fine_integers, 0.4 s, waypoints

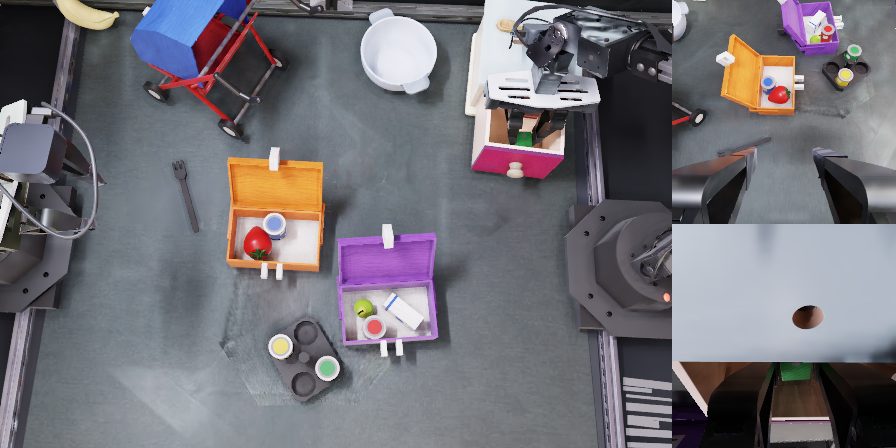R 183 -297 64, -24 1 -97, -1 -100 0, 22. L 1 254 263, 2 -62 -78, -100 -2 -1, 42. Camera -196 -25 939, 26 0 -97, 4 -100 1
18347,-29727,6448,-31124,146,3800,2245,114,25353,26298,18520,-18291,6524,4207

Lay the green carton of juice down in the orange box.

19658,-29739,11394,-31171,101,3841,0,117,25362,26276,18522,-18322,6509,4236
